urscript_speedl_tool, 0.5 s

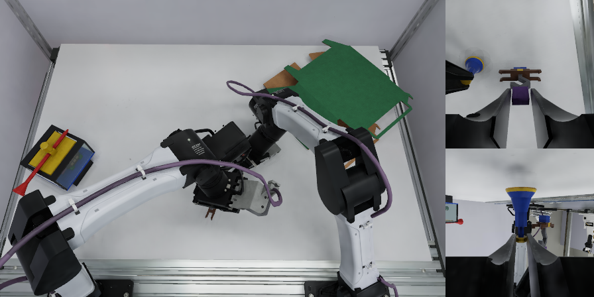R 16 778 286, -57 70 -43, 64 5 -77, 14. L -17 729 202, 33 93 -16, -34 -4 -94, 20. Camera 860, 0 91 42, 100 0 0

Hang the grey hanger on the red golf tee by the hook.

speedl(in_tool([0.000, 0.000, 0.001, 0.00, 0.00, 0.00]), a=5) # right
rq_move(255) # right
speedl(in_tool([0.000, -0.001, -0.001, 0.00, 0.00, 0.01]), a=5) # left
rq_move(255) # left
